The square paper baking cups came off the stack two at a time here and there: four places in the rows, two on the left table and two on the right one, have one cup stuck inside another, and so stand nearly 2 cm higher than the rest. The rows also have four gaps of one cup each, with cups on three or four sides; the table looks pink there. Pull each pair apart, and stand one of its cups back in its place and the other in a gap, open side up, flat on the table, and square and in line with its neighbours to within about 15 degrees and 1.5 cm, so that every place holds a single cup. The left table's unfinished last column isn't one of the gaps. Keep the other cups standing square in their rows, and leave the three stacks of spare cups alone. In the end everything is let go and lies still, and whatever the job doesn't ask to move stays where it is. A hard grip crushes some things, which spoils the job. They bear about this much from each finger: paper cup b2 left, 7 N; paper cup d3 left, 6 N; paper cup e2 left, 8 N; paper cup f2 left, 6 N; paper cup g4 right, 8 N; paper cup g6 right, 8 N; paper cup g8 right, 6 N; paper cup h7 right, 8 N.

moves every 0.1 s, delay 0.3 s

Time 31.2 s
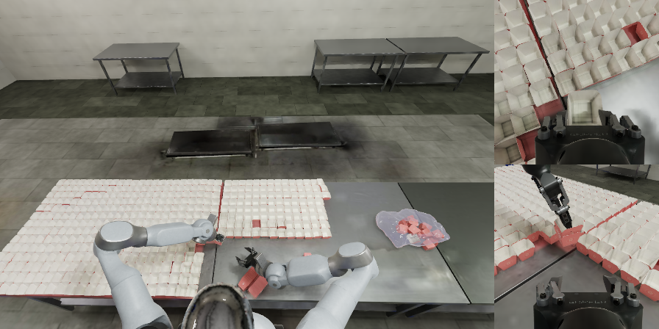C546 R485804369443558558571499571067e603709322 L460800387515594531590501455052e381677330

L527500490500517501500
L516501494500511501500
L509500497500506500500e516486505
L503500499e512487503
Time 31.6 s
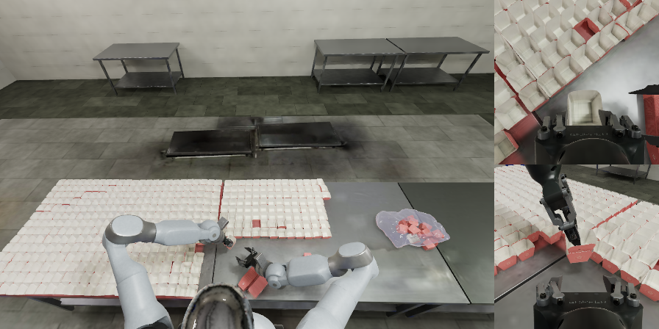C546 R485804369443558558571499571067e603709322 L474800381523594525574500432052e389673333

hold
hold
hold
hold
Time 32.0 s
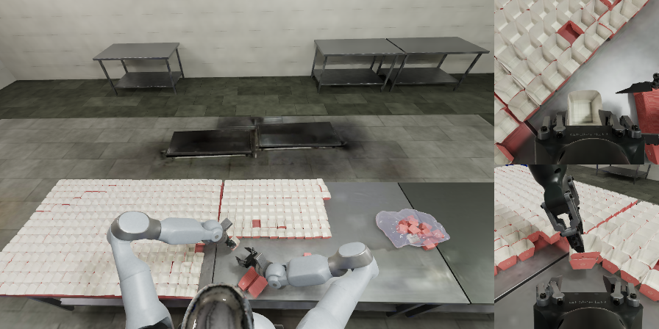C546 R485804369443558558571499571067e603709322 L476800380524594524570500428052e393670335

R498500502
R497500503
R489500510
R483500516
R479499520
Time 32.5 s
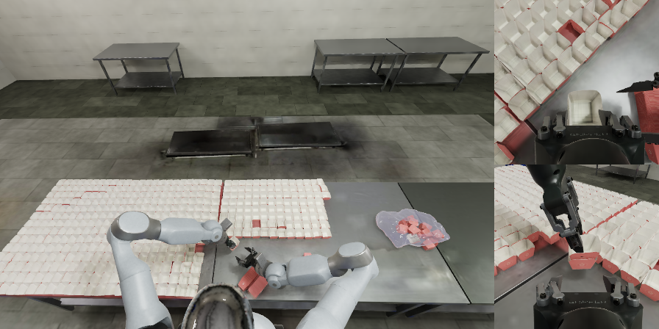C546 R484804369443558558571499571067e602709323 L476800380524594524570500428052e393670335

R480501520
R487501515e490509506
R493501509e495508502
R499502503501501500481
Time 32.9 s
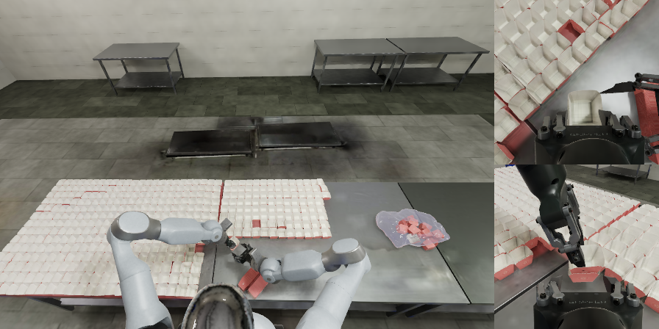C546 R477804376443558558571499571067e598710327 L476800380524594524570500428052e393670335

R500501501501501500481
R499501499500500500485
hold
hold
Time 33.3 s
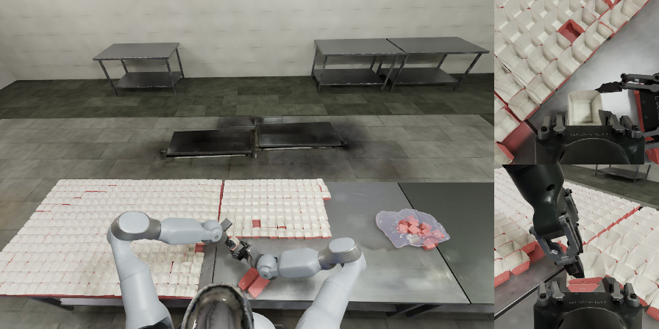C546 R476804378443557559571499570053e596712328 L476800380524594524570500428052e393670335

hold
R500500500 L500498500
R500500499 L500496500
R500502499 L501489500e509482498
R501504500 L501482500e511475495
R502508500 L501479502
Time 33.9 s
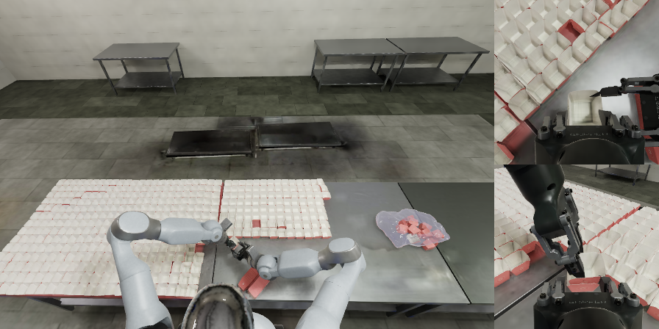C546 R475804378443557559571499570051e596712328 L475800380524594524570500429052e394668334

R501511500 L499481501
R504510503500502500500 L497487500500498500500
R506506508500504500500 L495492502500496500500e509483495
R517503523500511500500 L483497506500489500500e507484495
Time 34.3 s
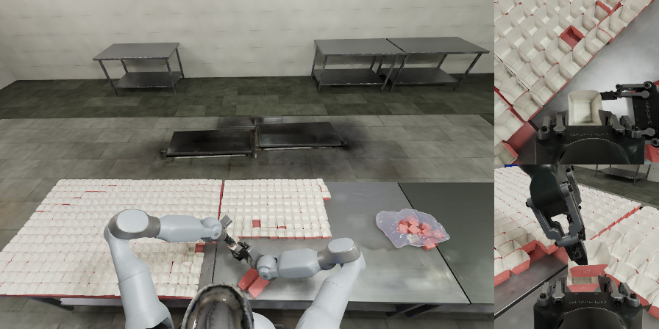C546 R475806378443557559571499570051e595713328 L476793380524594524570500429052e396661332

R526501536500518500500 L470498512501483501500
R532500545500522500500e503518493 L460501514501479501500
R534499547500523500500e501521493 L460501514500478500500
R537500549500525500500 L459509515500477500500
